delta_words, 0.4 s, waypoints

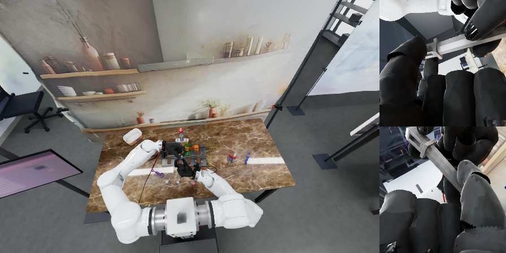R -95 955 481, -38 -32 87, 86 22 46, 11, tips 16 -133 202, 20 -152 184, -24 -127 100, -12 -128 91, 9 -120 81. L -69 889 465, 51 -16 -85, 85 20 48, 9, tips -14 133 199, -9 144 187, -28 125 101, -16 123 93, 2 118 87. Camera 1262, -2 79 62, 100 2 0

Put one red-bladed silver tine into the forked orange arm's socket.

R right 0 tipaway 0 close 11t500499500 L tipaway 0 open 16t493495502i497507505
